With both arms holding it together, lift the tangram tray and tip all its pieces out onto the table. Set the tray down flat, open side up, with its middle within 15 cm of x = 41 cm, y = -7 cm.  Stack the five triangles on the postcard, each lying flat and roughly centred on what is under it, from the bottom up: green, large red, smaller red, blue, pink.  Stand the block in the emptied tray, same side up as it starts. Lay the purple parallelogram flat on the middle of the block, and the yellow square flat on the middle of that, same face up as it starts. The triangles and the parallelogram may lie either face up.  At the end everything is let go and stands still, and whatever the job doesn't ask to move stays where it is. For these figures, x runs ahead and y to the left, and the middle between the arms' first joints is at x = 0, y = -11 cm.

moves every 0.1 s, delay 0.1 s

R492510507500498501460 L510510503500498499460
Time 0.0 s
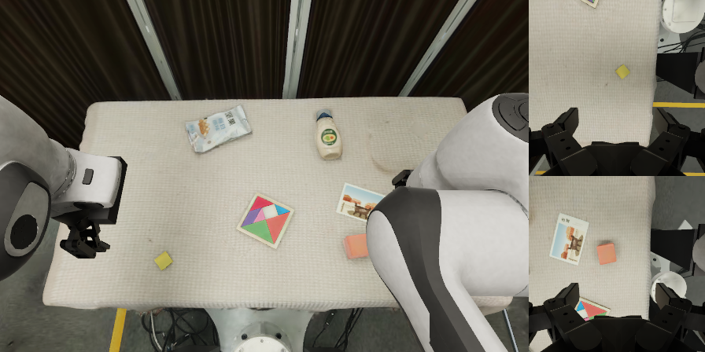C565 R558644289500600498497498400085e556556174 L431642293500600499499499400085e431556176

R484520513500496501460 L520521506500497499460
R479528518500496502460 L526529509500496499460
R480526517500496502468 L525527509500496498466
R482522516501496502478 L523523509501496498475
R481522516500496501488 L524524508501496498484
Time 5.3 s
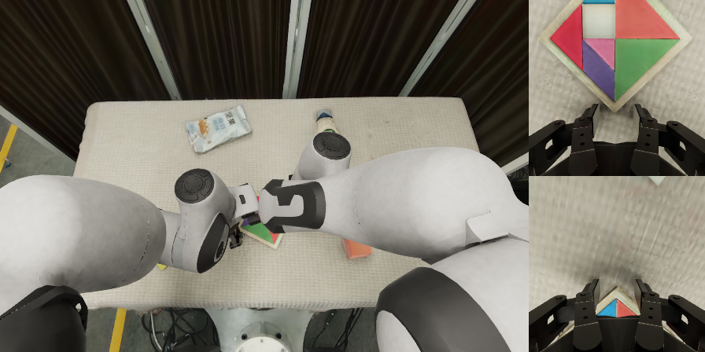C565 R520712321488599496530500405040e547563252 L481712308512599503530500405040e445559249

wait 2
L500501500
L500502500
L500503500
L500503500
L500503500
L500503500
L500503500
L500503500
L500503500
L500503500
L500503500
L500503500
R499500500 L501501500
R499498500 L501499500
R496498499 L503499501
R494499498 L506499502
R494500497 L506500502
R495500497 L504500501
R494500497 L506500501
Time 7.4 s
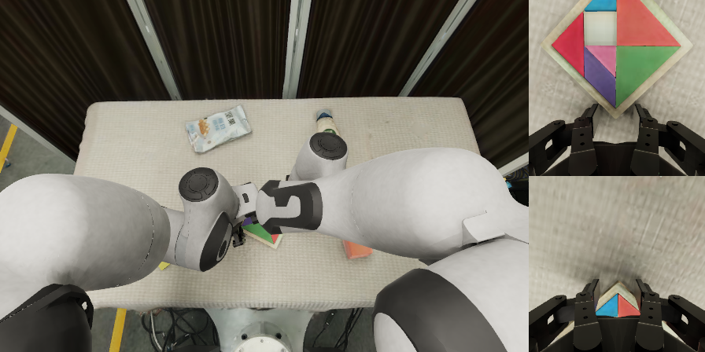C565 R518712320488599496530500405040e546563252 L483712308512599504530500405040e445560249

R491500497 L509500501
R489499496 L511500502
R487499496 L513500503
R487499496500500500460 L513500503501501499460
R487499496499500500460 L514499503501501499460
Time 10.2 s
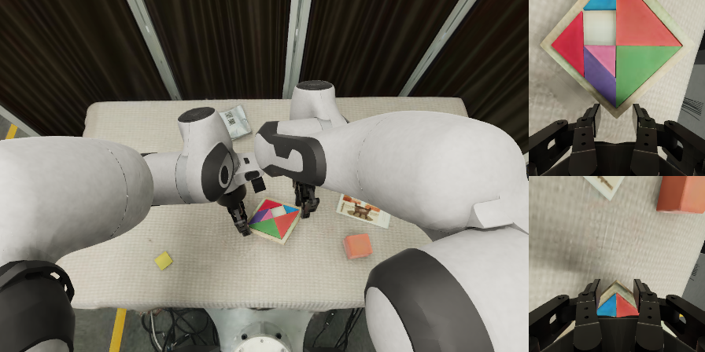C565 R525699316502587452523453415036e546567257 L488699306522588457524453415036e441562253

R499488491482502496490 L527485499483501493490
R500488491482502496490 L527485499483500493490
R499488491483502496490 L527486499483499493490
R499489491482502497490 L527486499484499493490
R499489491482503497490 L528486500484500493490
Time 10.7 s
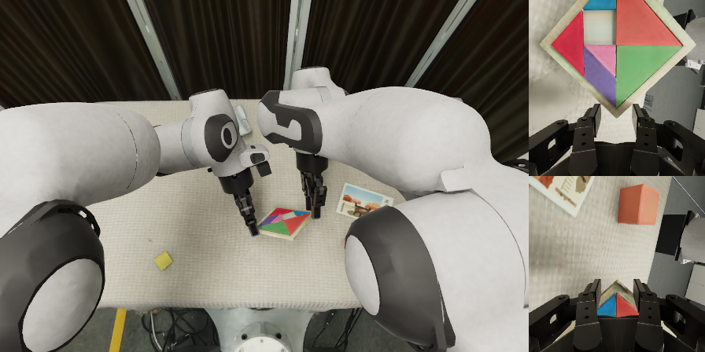C565 R531694313507568427517427434036e546577268 L494694303527568431517426435036e441571265

R499490492482503497490 L528487500484499493490
R499491492482502496490 L527488500483499493490
R498491492482502496490 L527489500483499493490
R498492492482503496490 L526490501483499494490
R498491493483503497490 L527489501483499494490
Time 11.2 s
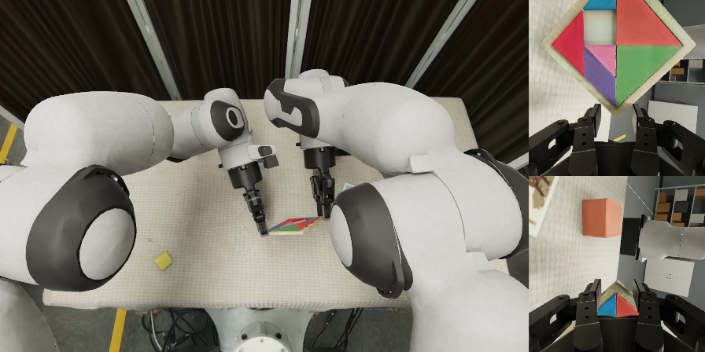C565 R537691309509540409509409461036e546592278 L500691300529540413510408461035e441585277

R497490494482503497490 L526488501484498494490
R495489495482502496490 L525487501484498494490
R495489495482502496490 L524487502483498495490
R494489495483502496490 L524487503483498495490
R494488496483503496490 L524487504483498495490
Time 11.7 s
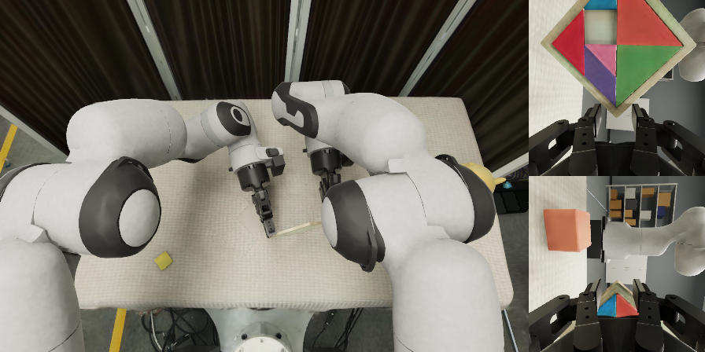C565 R542687306508509401502400491035e547608285 L505687298528508405503400492035e441601286

R490480498485502497490 L520478504486497496490
R487472500488501498490 L517470505489497496490
R485471501492500498490 L516469506493496497490
R486477500494501499490 L516475505495497498490
R487485498494501499490 L518483503496497498490
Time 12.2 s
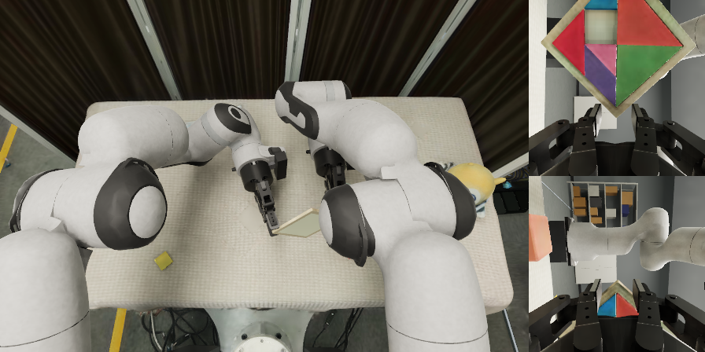C565 R543677306507489401498401511035e548617288 L505677298528489405499401512035e440609289

R487485498494501498490 L518484503496496498490
R481486498495501498490 L512484504496497498490
R475487497496503499490 L505485505497499498490
R464488495497505499490 L494486505497501498490
R457488494497506499490 L487487505497503498490
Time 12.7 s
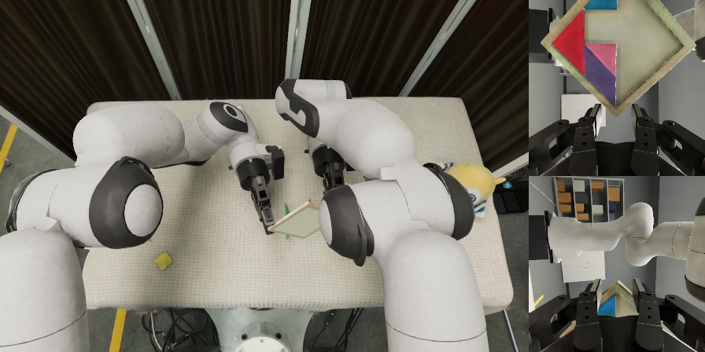C565 R538671305503481402498402519035e547617288 L500671298525481405499402519034e438609289

R453487493496507499490 L483486505496504498490
R453487492496507499490 L484486505496504498490
R454485492495507499490 L485485504496503498490
R454483493495507499490 L485483503496503499490
R467489495497504499490 L498489503
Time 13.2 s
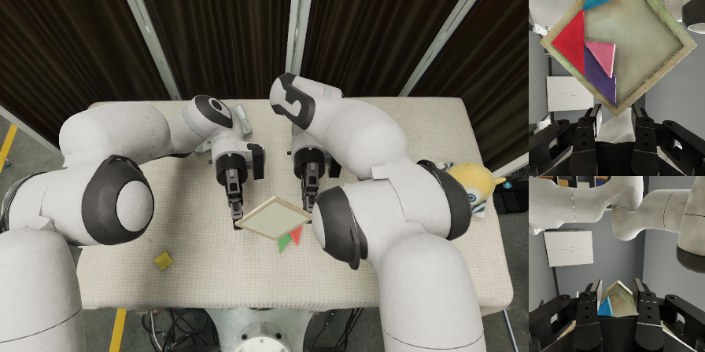C565 R521665302492472404500404528035e544615287 L483664300513471405501404529034e434611290

R467494495496505499490 L498494502497501499490
R462496494494506499490 L494496502495503499490
R464497494495505499490 L496498502496502499490
R466490495495504499490 L498491502496501499490
R463479495493505499490 L496480502494502499490
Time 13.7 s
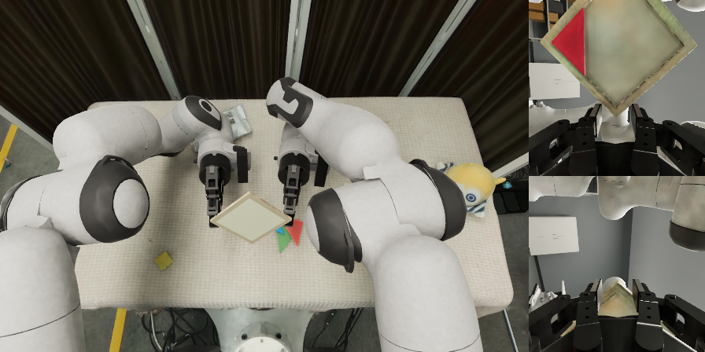C565 R511662300485463408502407537034e542613286 L473662300507463407503407538034e431613290

R468474496491504499490 L501475501492501500490
R479477497492501499490 L512478500493498500490
R487487498496500499490 L520487498496497500490
R486496498 L519497498
R484501498 L518502499502497500490
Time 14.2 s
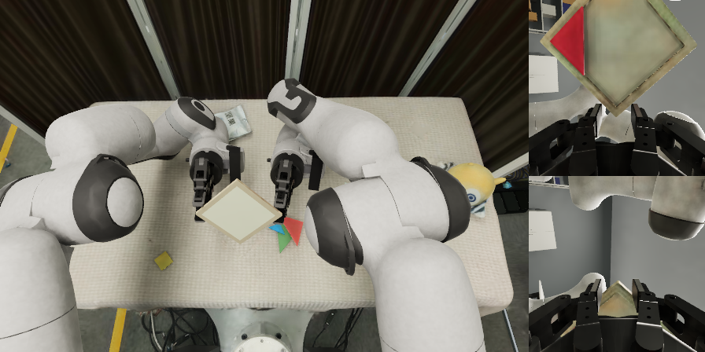C565 R507653300483452414503413549034e541610285 L468653301504452413505413549033e430612290

R485501499 L518501499502497500490
R485501499 L518501499502497500490
R485501498 L518501499502497500490
R485501498 L518501499502497500490
R485501498 L518501499502498500490
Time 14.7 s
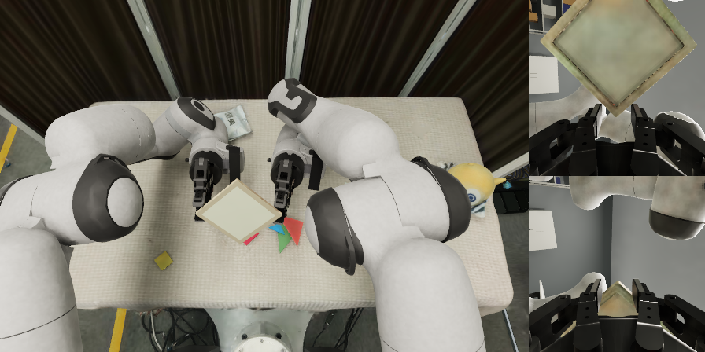C565 R507653300483452414503413548034e541610285 L468653301504452413505413548033e430611290

R483507500509501499490 L516507500510497499490
R480513503517500498490 L514514502518497498490
R479515505522499498490 L512516504522497497490
R478513504520499498490 L511513505521498497490
R477517503519500498490 L511516504520497498490
R477517504519500498490 L510516505520497498490
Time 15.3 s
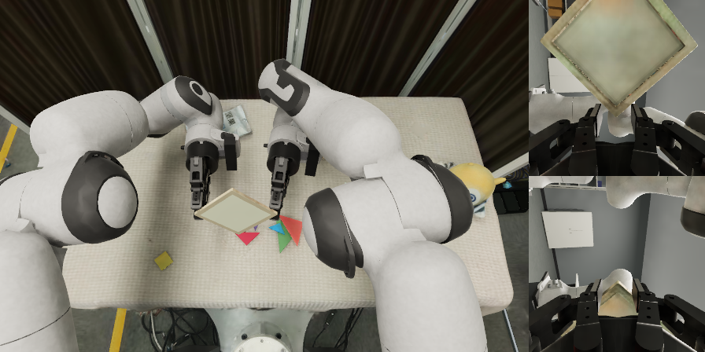C565 R504661303482482403501402518034e540606283 L465661303505483402503402518033e429606288

R477515506520499498490 L510513506519497497490
R476514506520499499490 L510512506519497497490
R476514506519500499490 L509512506519497497490
R475515505519501499490 L508512505519497497490
R475514505519501499490 L509511505519497496490
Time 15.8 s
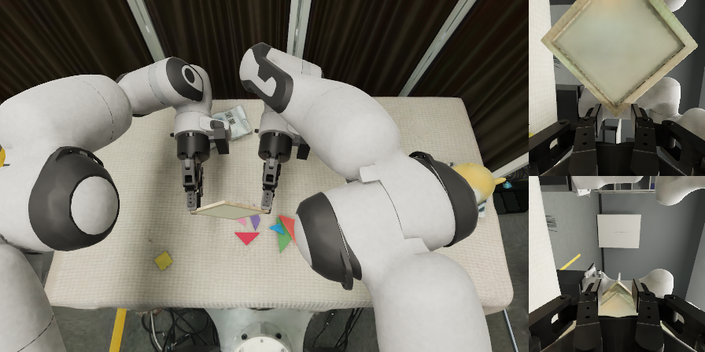C565 R499669308485517403499402483033e536598279 L461669308506518402501402482033e428594283

R476514505519501499490 L509511505519498496490
R475514506518501499490 L509510505518498496490
R475515506518501500490 L508511505518497497490
R475515506519500500490 L508510505518497497490
R475515505519501500490 L508510505519497496490
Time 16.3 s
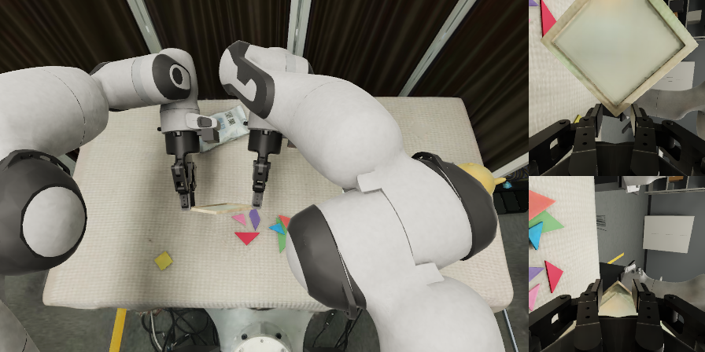C565 R494677313487549414499413450033e532586272 L455678313507550414501414450033e426580274

R476514504519501500490 L509509504518498496490
R476516505519501500490 L509510504518498496490
R476516505519501500490 L509511504518498496490
R475515505519501501490 L509510503518498496490
R476515505519501501490 L509510502518498496490
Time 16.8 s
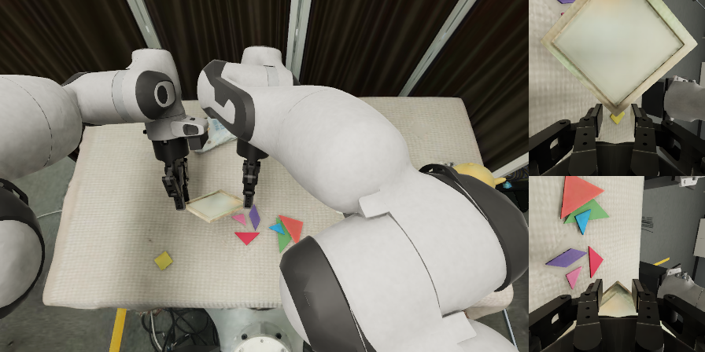C565 R489684317489575435499435424033e530575261 L450685317508576436500436423032e426568262

R477515505520501501490 L510511502518498496490
R477515504520501501490 L510511501518498496490
R477515504519501502490 L511511500518498496490
R478515504519501502490 L512512500518499496490
R478514503519500502490 L512512500518499496490
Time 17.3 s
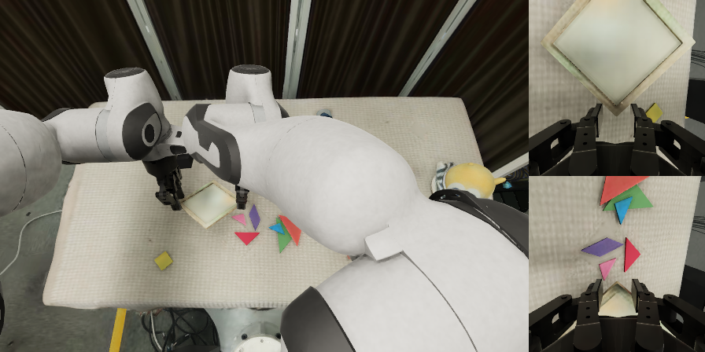C565 R484693321490593464500464407032e530568252 L445693320509594466501466406031e427559250

R480507500512501502490 L515507498510499497490
R481504499510501502490 L515505497508499497490
R481504504511501502490 L516505502509500497490
R480506501512500502490 L515507499511500497490
R480503496508500502490 L515505494506500498490
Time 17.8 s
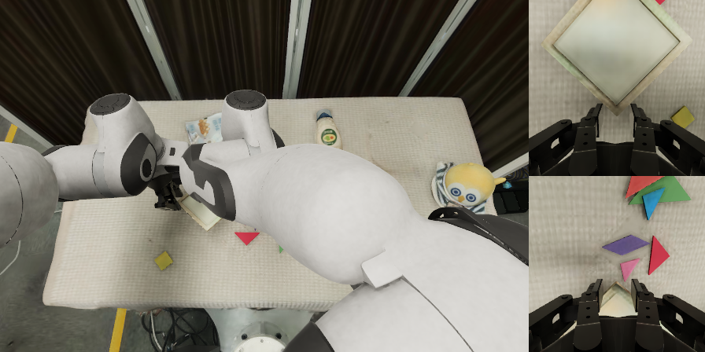C565 R483699322490598484501484401031e529565248 L444698321511598486501486401031e428556245

R482500500507500502490 L517502499506500498490
R482500501508501502490 L517502500507500498490
R481503499509500502490 L516505498508500498490
R481503497509500502490 L516506496507500498490
R482499498506500502490 L517502498504500498490
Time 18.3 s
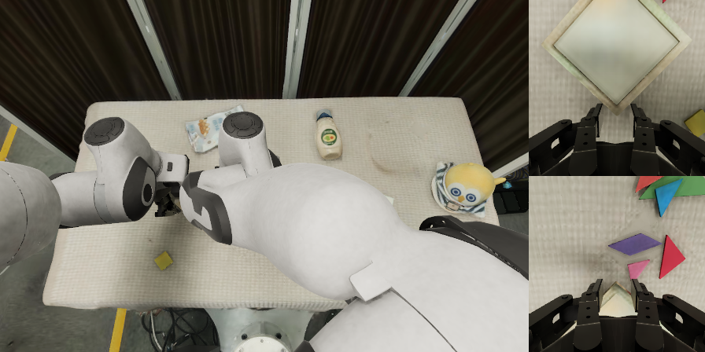C565 R482702323489599497502497400031e528564246 L443701322511599499502499400030e429555243

R483496498503500502490 L518499498
R482494498 L517498498
R482494498 L517498498
R482494498 L517498498
R482494498 L517498498
R482494498 L517498498
R482494498 L517498498
R482494498 L517498498
R478498504501495502490 L513502499500495498490
R474502511500489502490 L510506500500490498490
R470505515500488502490 L506509503500489499490
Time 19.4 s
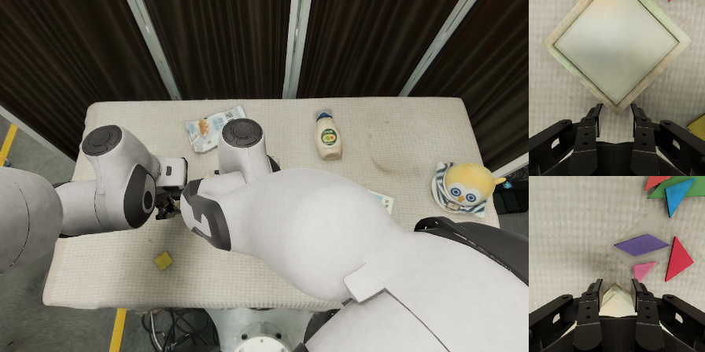C565 R480703326489599499510500400031e527566247 L441702321511599501511500401030e429556243

R470505514499489501490 L507508505500490499490
R475499506500494501490 L511503504500495499490
R476499503500494502490 L512502503500495499490
R477500503500493502490 L512504503500493499490
R476501504499493502490 L512504503501493499490
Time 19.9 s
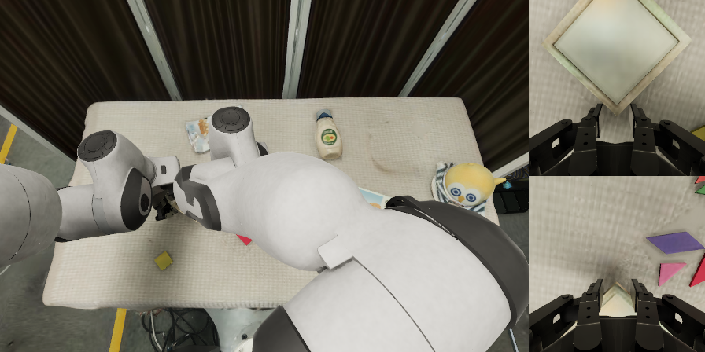C565 R476707333490599498525500403030e524571253 L438705322510599502525500403030e427557246

R479503498499497502490 L514506504
R482503494 L515505503
R483504492 L516507503
R482503493 L515506503
R482502494 L515505504
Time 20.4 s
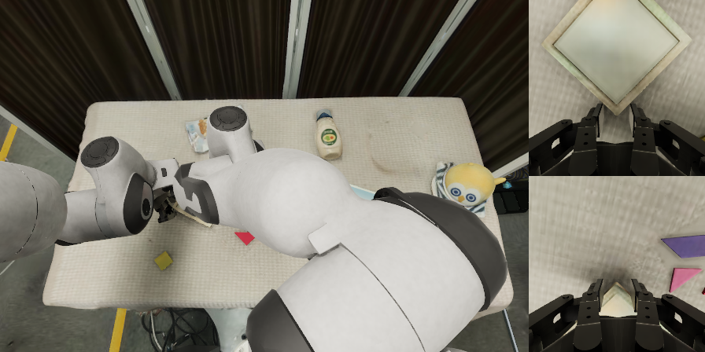C565 R475711334491600497527499404030e522574256 L438709322510599503528500404030e427559249

R482502494 L515504504
R481501494 L515503504
R482499494 L515501504
R482498493 L515499504
R482498493 L515499504
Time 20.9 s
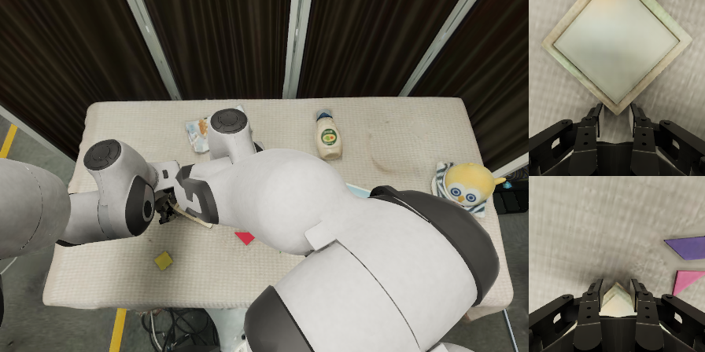C565 R475712334490599497527500404030e522575256 L438711322510599503528500404030e426560251

R482498493 L515499503
R482498493 L515498503
R482498493 L515498503
R482498493 L515498503
R482498493 L515498503
R482498493 L515498503
R486499494 L511499502
R490500495 L508500501
R493500496 L504500500
R497501497 L501501499
R498501497500500501518 L501500499500501499519
R498501497500500501521 L502499499500501499521
R499498496499500501526 L502496498500500499529
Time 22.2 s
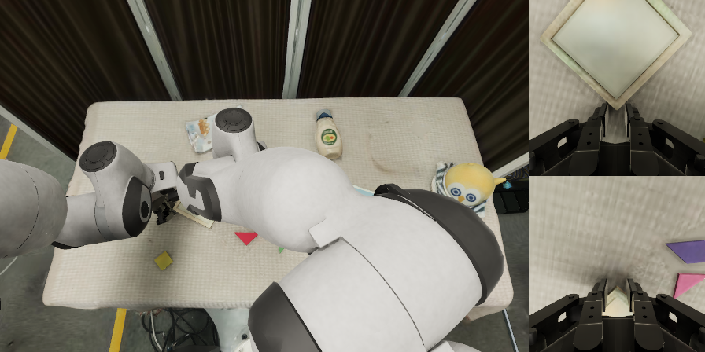C565 R476712334488599497528500404031e523574256 L437712322511599504527500404027e426559250

R504494500500500500517 L496493498500500499521
R508481500500501499531 L494480497499500500516
R508469497500501499524 L498468497499500501508
R513467491500501499522 L503461498
R521474488500501498513 L502463496499500501500
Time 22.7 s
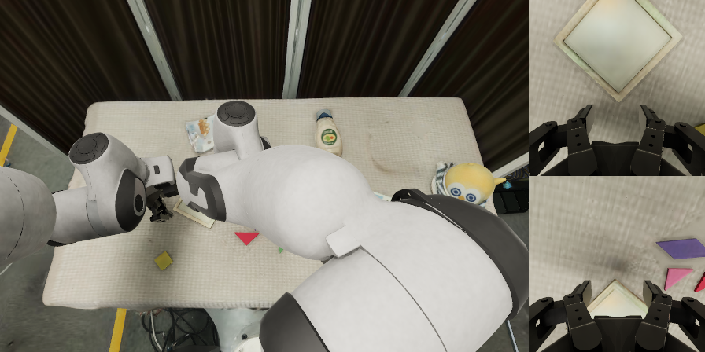C565 R478702334488599497526500404067e527569252 L435701322510599504528501404051e428556242

R530486485500502497500 L498467496499500501500
R530489485 L496466498499500502500
R530493484500501498500 L491467498
R531495484501502499500 L487468497499500502500
R531497484 L479473497
